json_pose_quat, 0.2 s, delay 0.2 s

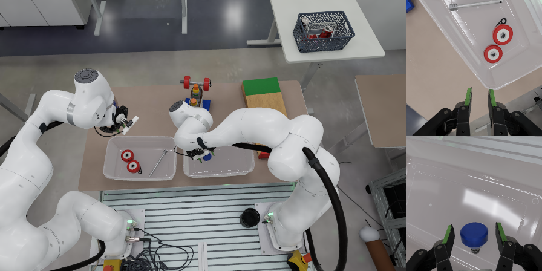R 279 -40 37, -33 -36 -87, -36 90 -24, 64. L 354 332 238, 0 0 -100, -78 62 0, 27. Camera -146 5 1179, 43 -3 -90, -5 -100 1
{"right": {"position": [0.279, -0.040, 0.037], "rotation": [0.200, 0.155, -0.955, 0.156], "gripper": 0.064}, "left": {"position": [0.354, 0.332, 0.238], "rotation": [0.000, 0.434, -0.901, -0.003], "gripper": 0.027}}

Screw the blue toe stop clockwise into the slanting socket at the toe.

{"right": {"position": [0.278, -0.041, 0.035], "gripper": 0.024}, "left": {"position": [0.354, 0.332, 0.237]}}
